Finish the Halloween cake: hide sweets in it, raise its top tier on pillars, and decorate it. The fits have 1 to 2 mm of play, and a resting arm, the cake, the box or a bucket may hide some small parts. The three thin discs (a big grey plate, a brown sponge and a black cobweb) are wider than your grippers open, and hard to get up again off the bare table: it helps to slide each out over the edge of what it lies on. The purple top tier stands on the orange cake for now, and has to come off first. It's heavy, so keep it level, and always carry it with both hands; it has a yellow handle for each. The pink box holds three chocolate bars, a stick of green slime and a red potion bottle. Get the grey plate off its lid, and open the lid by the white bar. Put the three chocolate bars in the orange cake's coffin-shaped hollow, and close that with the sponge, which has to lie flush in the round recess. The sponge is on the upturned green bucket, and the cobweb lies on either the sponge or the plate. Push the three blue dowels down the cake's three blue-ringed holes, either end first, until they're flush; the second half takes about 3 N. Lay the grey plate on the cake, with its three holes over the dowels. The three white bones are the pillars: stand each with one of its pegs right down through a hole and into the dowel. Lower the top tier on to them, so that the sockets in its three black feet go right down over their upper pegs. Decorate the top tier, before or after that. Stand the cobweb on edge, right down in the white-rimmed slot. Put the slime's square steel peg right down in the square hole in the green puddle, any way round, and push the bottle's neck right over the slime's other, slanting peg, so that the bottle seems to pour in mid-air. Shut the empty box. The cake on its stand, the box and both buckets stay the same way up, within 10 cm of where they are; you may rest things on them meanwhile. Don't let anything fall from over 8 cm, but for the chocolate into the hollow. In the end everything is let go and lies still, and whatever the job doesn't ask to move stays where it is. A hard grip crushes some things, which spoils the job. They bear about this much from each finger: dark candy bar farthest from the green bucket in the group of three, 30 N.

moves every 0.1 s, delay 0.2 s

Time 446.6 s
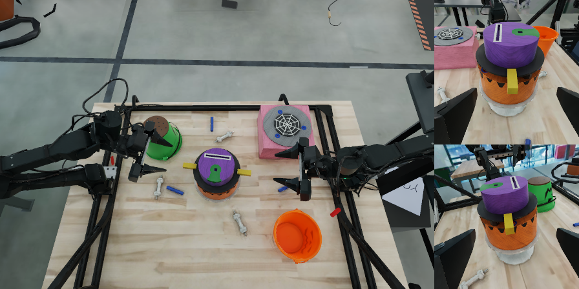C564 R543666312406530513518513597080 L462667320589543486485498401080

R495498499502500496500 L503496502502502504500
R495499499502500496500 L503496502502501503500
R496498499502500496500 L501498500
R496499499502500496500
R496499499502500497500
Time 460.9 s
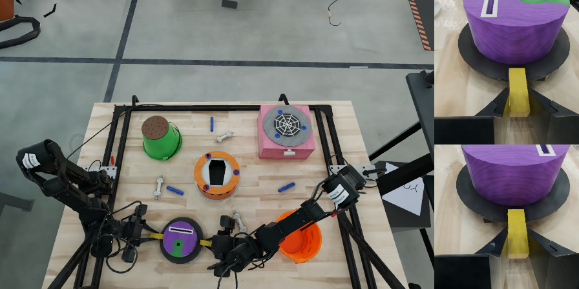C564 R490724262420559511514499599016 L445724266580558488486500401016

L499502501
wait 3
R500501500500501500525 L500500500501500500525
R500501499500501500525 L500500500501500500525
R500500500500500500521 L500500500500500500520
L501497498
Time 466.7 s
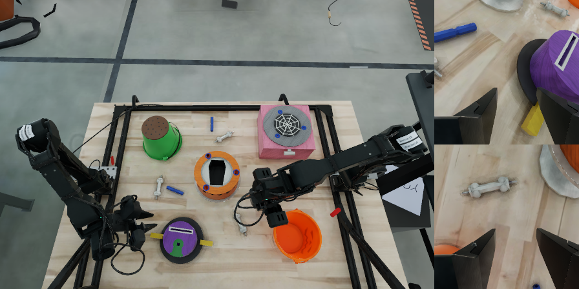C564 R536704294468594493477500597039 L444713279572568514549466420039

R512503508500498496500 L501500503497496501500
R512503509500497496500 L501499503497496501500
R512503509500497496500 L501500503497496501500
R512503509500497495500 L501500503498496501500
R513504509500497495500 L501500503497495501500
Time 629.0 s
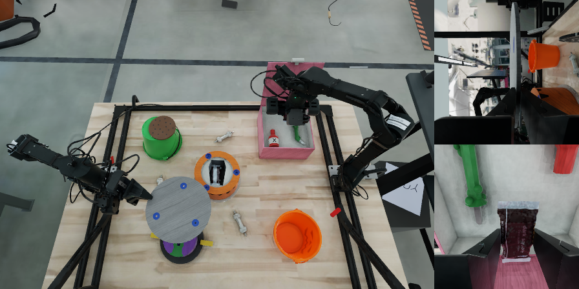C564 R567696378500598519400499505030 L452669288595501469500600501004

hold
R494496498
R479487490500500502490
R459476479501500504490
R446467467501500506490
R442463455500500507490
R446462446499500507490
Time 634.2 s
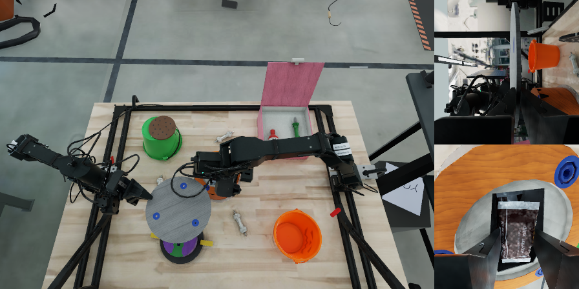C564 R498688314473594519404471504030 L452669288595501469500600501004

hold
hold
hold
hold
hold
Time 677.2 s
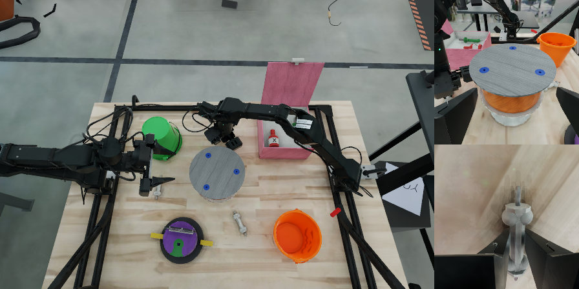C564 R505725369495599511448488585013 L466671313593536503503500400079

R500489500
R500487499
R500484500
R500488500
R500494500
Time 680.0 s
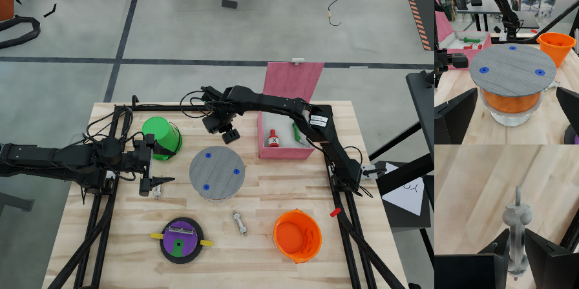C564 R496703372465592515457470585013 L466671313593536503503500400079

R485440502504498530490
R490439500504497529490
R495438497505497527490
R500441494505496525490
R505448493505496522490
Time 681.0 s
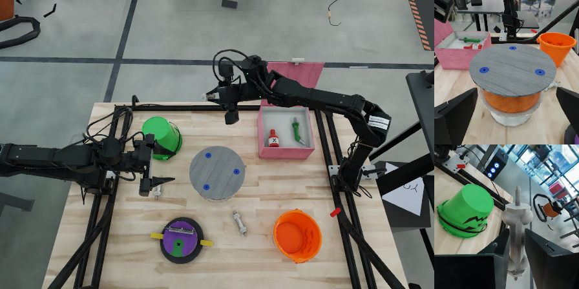C564 R491654370409537518489436576013 L466671313593536503503500400079

hold
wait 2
R499502499499500501490
R496504494497501502490
R492507488495503504490
R489510481492504506490
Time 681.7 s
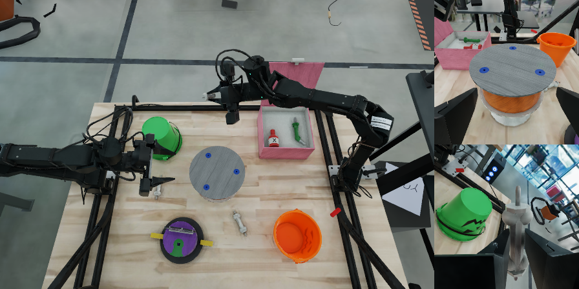C564 R491654369408536518490437577013 L466671313593536503503500400079

R488513476490505508490
R489514471488505510490
R491515467486505511490
R494514464484505513490
R498514463482504513490
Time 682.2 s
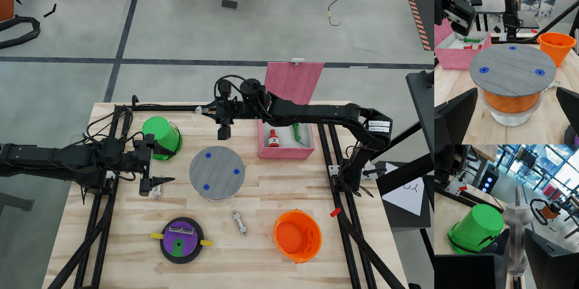C564 R486661356405526520505452587013 L466671313593536503503500400079

R503512463482504514490
R507511464482503513490
R510509467482502513490
R511506470484501512490
R511505477486501510490
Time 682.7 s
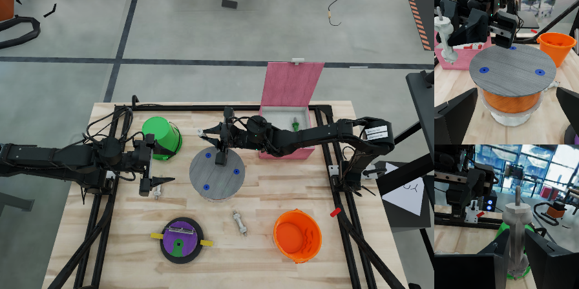C564 R488668338403510521519483597013 L466671313593536503503500400079

R510503484490500507490
R507501491494500504490
R503501496
hold
hold
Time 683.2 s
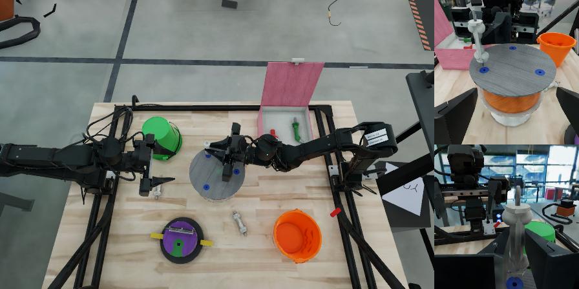C564 R491669330402502521521500598013 L466671313593536503503500400079

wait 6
R499503500
R499504500500500501490
R500504500
R500504500
R500504501
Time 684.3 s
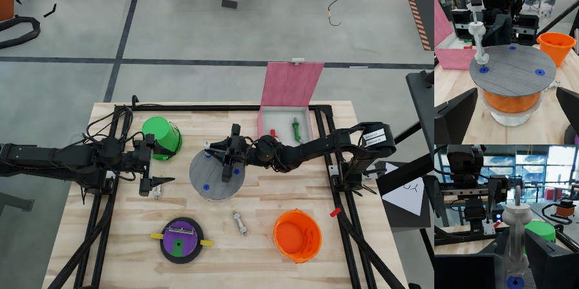C564 R491671330402501521521500598013 L466671313593536503503500400079

R500505501
R500504500
R500503500
R500504500
R500504500
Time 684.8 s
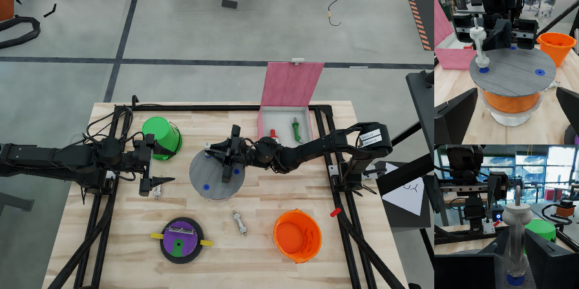C564 R491673330402501521521500598013 L466671313593536503503500400079

R500505500
R500503500
R500503500
R500504500
R500505500
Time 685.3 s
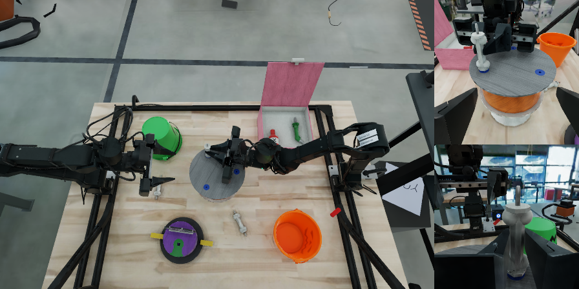C564 R491675330402501521521500598013 L466671313593536503503500400079

R500503500
hold
hold
hold
hold
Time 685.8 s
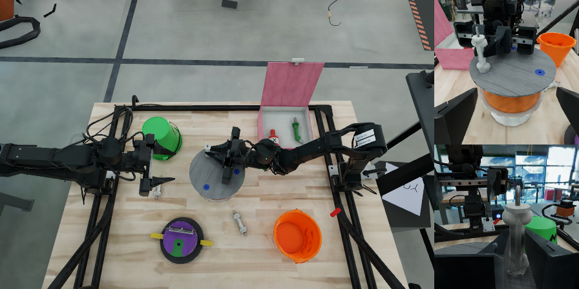C564 R491676330402501521521500598013 L466671313593536503503500400079

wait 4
R500501500500500500518 L496505500496496504460
R500501500500500500518 L492510501491491509460
R506501498500500500515 L492510501491490509469
R512498497 L495508501493492506488
R514499496 L496508501495493505500
R514499497 L496507501494494505500
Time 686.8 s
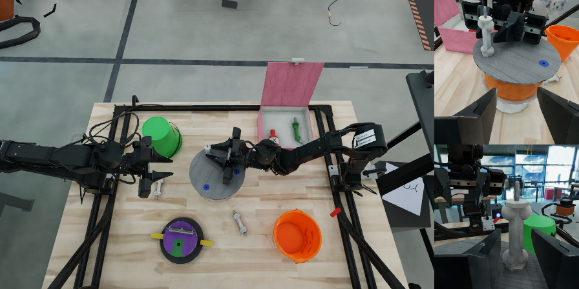C564 R494676330402501521521500598029 L464675313588546509515492401037

R514499496501498498500 L496508501494494506500
R513497493504496497500 L496509501495494506500
R513497493505495496500 L496508500495494505500
R513497493505494497500 L495509501495493505500
R513498492506493496506 L495509501494493506500
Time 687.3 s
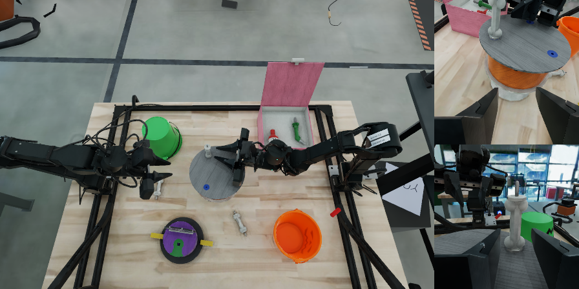C564 R500675327402504517517495598029 L461679314582555514526485405037

R512496491507493495506 L495511501493493507500
R512497490507492495500 L495511501493493506500
R509497492505494496500 L497507501495495504500
R508497492506493496500 L497508500495494505500
R509497490507492495500 L496510501494493506500
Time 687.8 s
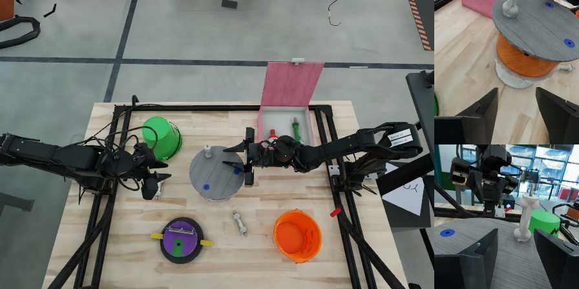C564 R506674323401511506504485599035 L459684314575564517539478410037

R510496489508491495500 L494512500493492508500
R506498492505495497500 L496507501496495505500
R505498492505495496500 L496507500495495504500
R506497489506492495500 L495510501494493506500
R507498488508491494500 L494512501493492507500
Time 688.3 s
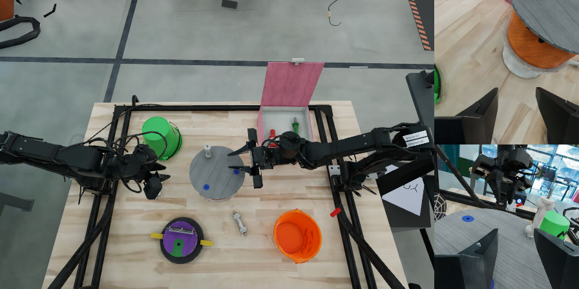C564 R509673320402518497492475597035 L457688314566572518549476416037

R507499487508491495500 L494511500493492507500
R507499486508491495500 L494512500493491508500
R506499486508491495500 L495511500493492507500
R506500486508491494500 L495511501493492507500
R506501486508491494500 L494511500493492508500
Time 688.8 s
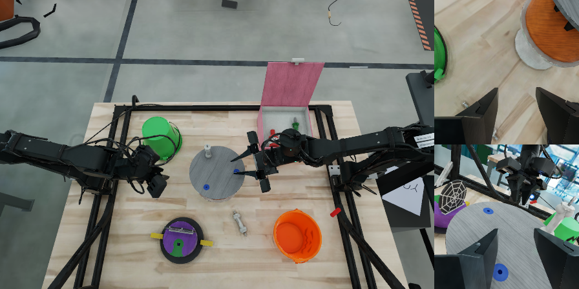C564 R513673313406530484474464590035 L454694314554582518565473429037

R505500487508491494500 L494510500493492507500
R505501486508491495500 L493510500493492507500
R505501486508491495500 L493511501493492508500
R504503486508491494500 L494510500493492507500
R504503486508491494500 L495510500493492507500
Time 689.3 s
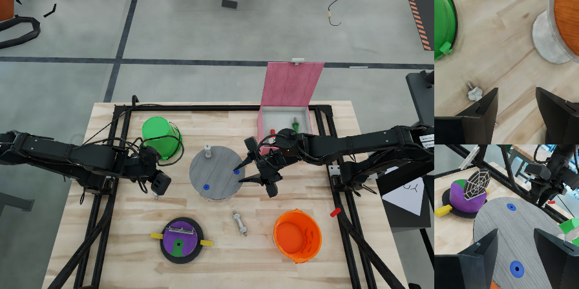C564 R515674306413543475456456579035 L451699314540590514577475441037

R504504487508491494500 L494510500493492507500
R504504487507491495500 L493511501493491507500
R503505486507491495500 L494510500493492507500
R502505486508491494500 L494510500493492507500
R503505486508491494500 L494510500492492507500
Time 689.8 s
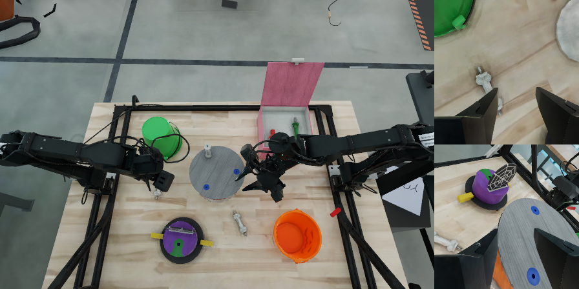C564 R517676300422555469440452564035 L447704314527596508587479456037

R503507487508492494500 L494510500493492507500
R502508487508491495500 L494510500493492508500
R502508488508491495500 L494510500493492508500
R501504493505495497500 L497506500495495504500
R501504492504495496500 L497506500495495504500
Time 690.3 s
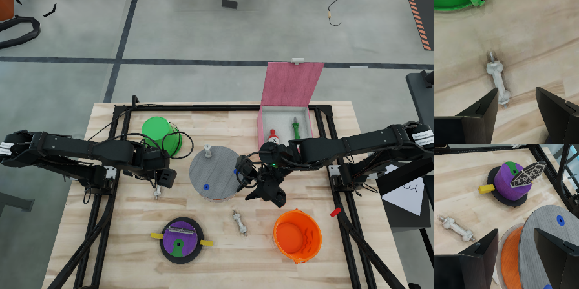C564 R518679293434567466426451547035 L444709315514599499595487471037

R501507491506493495500 L495509499494494506500
R502509489508491495500 L494511501494492507500
R500505493505494497500 L497506500496495504500
R500505493505495497500 L497506500496495505500
R500508492506493495500 L496508499494493506500
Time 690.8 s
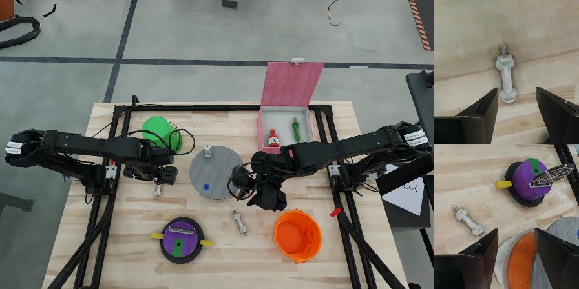C564 R519683288444576467418454533035 L442713314506599491598492482037

R501511489507491494500 L495511500493491508500
R501506494505495497500 L497507500495495505500
R501507494505495497500 L499502500
R500509493506493496500
R500512492507491494500
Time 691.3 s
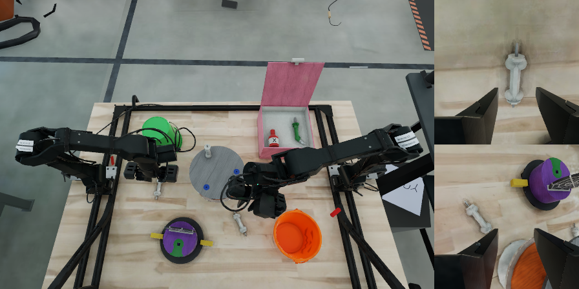C564 R519687285453582469412457521035 L441716314499599484600500491037

R499507495505494497500
R499507496505495497500
R499510495506493496500
R500513493508491494500
R500508496505495496500
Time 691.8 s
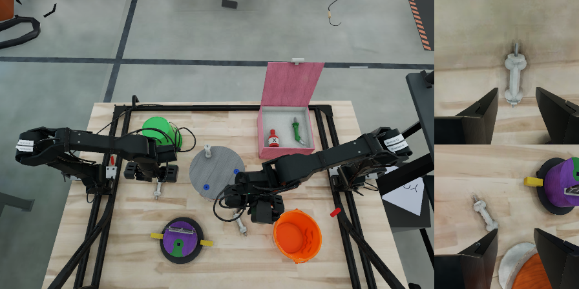C564 R519692282464589473407464505035 L441716314499599484600500491037

R499509497505495497500
R499512496506493496500
R499514496507492495500
R499508497504494496500
R498508498504495496500
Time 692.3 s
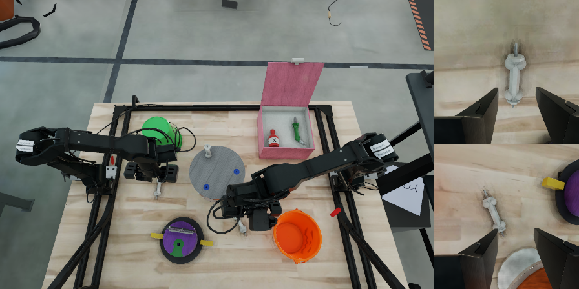C564 R519698279475595479405472489035 L441716314499599484600500491037

R498512498506493496500
R499514498507492496500
R499511499505494496500
R499509499504495497500
R499509499504495497500
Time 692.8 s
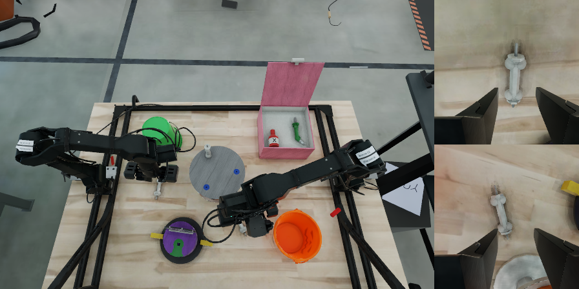C564 R518704278484598486405481477035 L441716314499599484600500491037

R498509500505495497500
R499508499504495497500
R498508500504496498500
R498507499503497498500
R499504500
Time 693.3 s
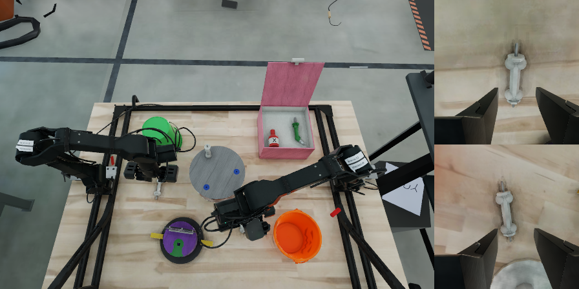C564 R518709278491599492406488469035 L441716314499599484600500491037

R500503499501498499500
R500504499502497499500
R499505499502497499500
R499504500502498499500
R500504500502498499500
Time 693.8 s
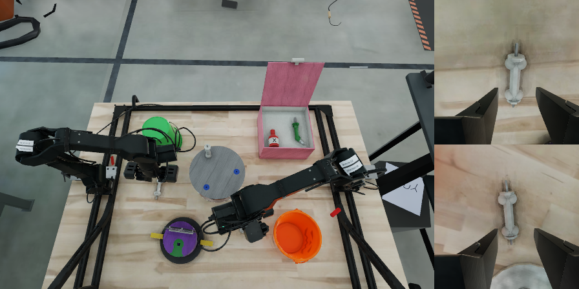C564 R518711278494600495407492464035 L441716314499599484600500491037

R499504499502498499500
R499505500502498499500
R499504499502498499500
R499504500501498499500
R499504499501498499500
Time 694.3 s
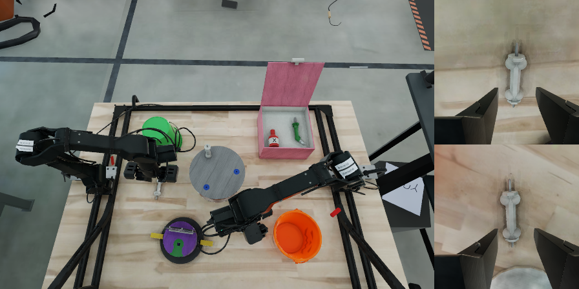C564 R518713278496600498408496461035 L441716314499599484600500491037

R499505500502498499500
R499505500502498499500
R499503499
hold
hold
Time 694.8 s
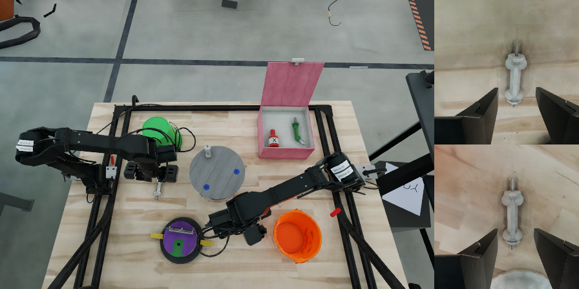C564 R518716278498600501409499458035 L441716314499599484600500491037

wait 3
R501506500500500500495 L500506498500500500493
R502512498500500499495 L500512497500500500493
R502515497 L500515497
R502515498 L500515497500501500500
R502515498 L500515497
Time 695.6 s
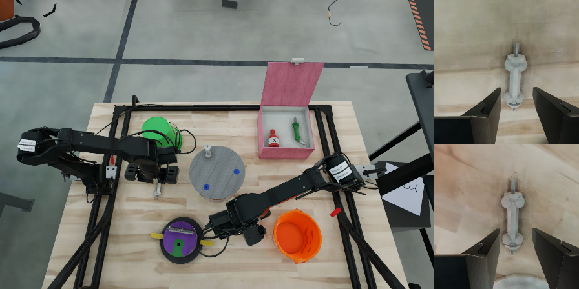C564 R518719277499600501409499458031 L441720314499599484600499491031

R502511498 L500511497
R501510499 L499511499
R500512499 L500512500
R500512499 L500512500
R500506500500500500469 L500506499500501500470
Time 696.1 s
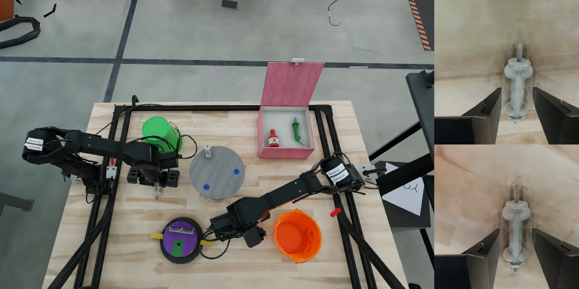C564 R519725277499600501410499457031 L441726313499599484599499490030

R501501500500500500469 L499502499500501500470
R501500500500500500482 L499500500500500500482
R500500500500500500488 L499500500500500500488
R500500500500500500488 L499500500500500500488
R500500500500500500488 L500500500500500500488
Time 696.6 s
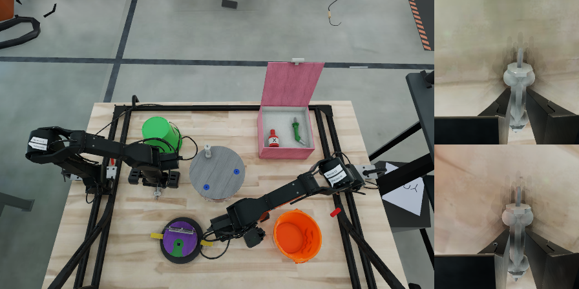C564 R519727277499600501410499457013 L441727312499599484599499490013

R500494500 L500494500
R500488500 L500488500
R501484500 L501485500
R500488500 L500489500
R500489500 L500489500
R500487501 L500486500
R501485500 L501484500
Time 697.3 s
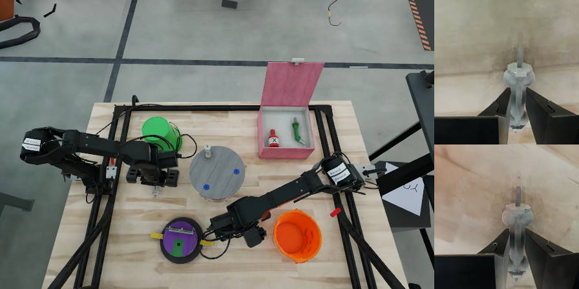C564 R518721276498600501410499457013 L441722313500599484599499490013

R500489500 L500489500
R500495500 L501495500
hold
hold
hold
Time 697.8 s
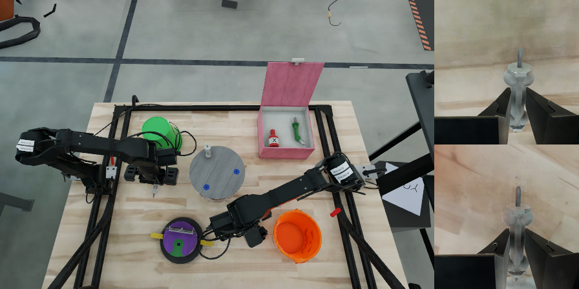C564 R519717276499600501410499457013 L441717313499599484599499490013

hold
R501495502500502502490 L502497499501502498490
R501488503499504503490 L504495499501504496490
R502485503498505504490 L505494498501505496490
R502485503498505503490 L506494498501505495490
R502486503499505503490 L505495499502504495490
R502486503499505504490 L505495498502505495490
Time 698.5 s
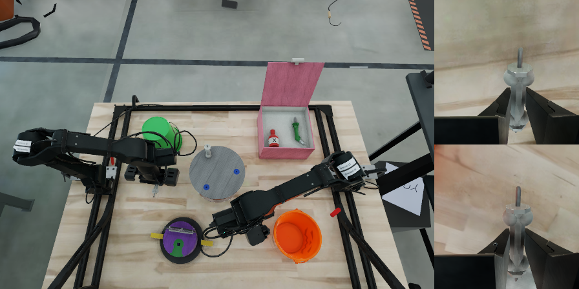C564 R519712278494600499407494463013 L443715312504599485599494484013

R501491503499504503490 L503496499501503497490
R501491503498504503490 L504495498501504496490
R503488504498506503490 L507493498502505495490
R503486504498507504490 L508491497502506494490
R503486504498507505490 L508491497502506494490
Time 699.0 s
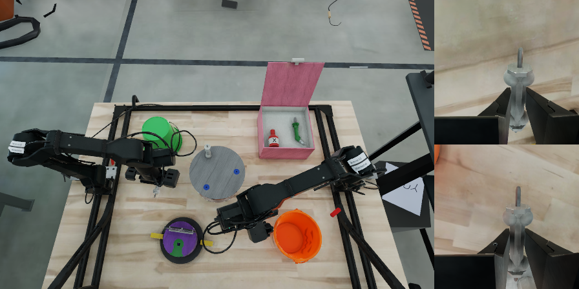C564 R521706279488599497405488471013 L445713311510599487596487477013

R502488504498506504490 L507492497502505495490
R502488504497506504490 L508491497502506494490
R502488504497507505490 L509489497502507493490
R503487505497508505490 L510488497503507492490
R503487505497508505490 L510488497503506493490
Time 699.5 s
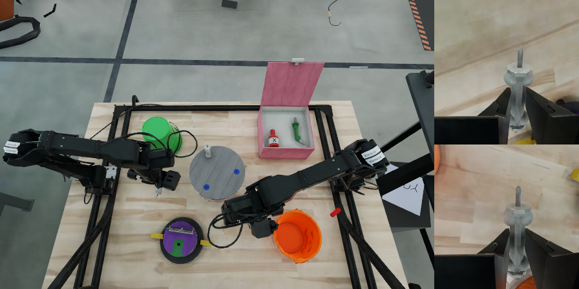C564 R522699281480598495404480482013 L449708309519597488592478466013

R502492504498505504490 L506492498502504496490
R502494503498504503490 L506492498502504496490
R502491503497506504490 L507490497503505494490
R502489504497507505490 L508488497503507493490
R502489504497507505490 L509487497503507493490
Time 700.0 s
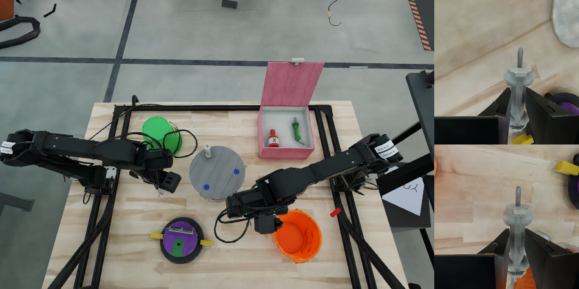C564 R524694283473596493404472493013 L453704308527596490586471457013

R501492503498505503490 L506491498502504495490
R501492503498505503490 L506491498503504495490
R501492504497506504490 L506489498503505494490
R501490505496507505490 L508488498504506494490
R501490505496507505490 L508487498503506493490
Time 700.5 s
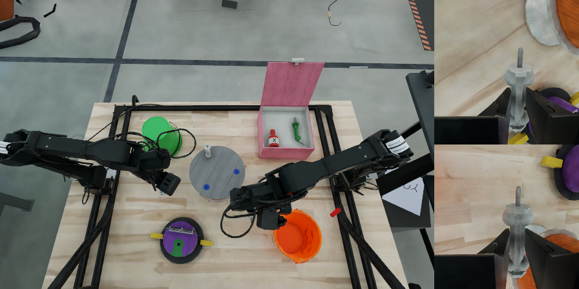C564 R524689285465593492406465504013 L457698307536593491578465448013

R501493503497505504490 L506490498502504495490
R500494503497505504490 L506490498503504495490
R500493504497506504490 L507488498504505494490
R500490504496507504490 L507487498504506493490
R500490505496507505490 L507486498503506493490
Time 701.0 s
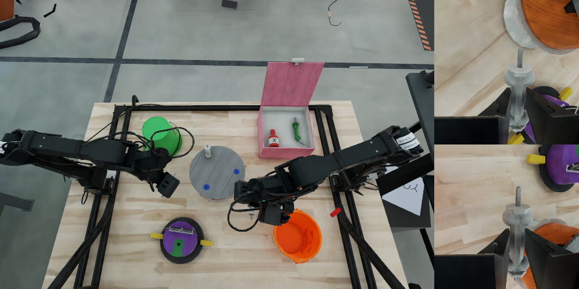C564 R525685287457590490410459516013 L460693306544589492569460439013

R500494504497505503490 L506490498503504495490
R500493504497505504490 L506490499503504495490
R500492504496506504490 L507488499504505494490
R499492505496507505490 L508486499504506493490
R499492504496506505490 L508486498504506493490
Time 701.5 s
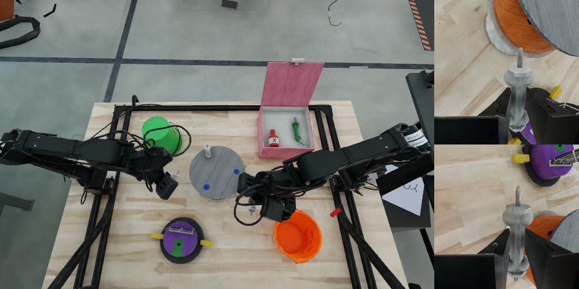C564 R525681289450586489415454528013 L463688305552585493559457432013

R499495503497504503490 L505491499503503495490
R499494504496505504490 L505491499503503495490
R499493505495506505490 L506489498505505493490
R499492505495507505490 L508487498505506492490
R499492505495506505490 L508487498505505493490
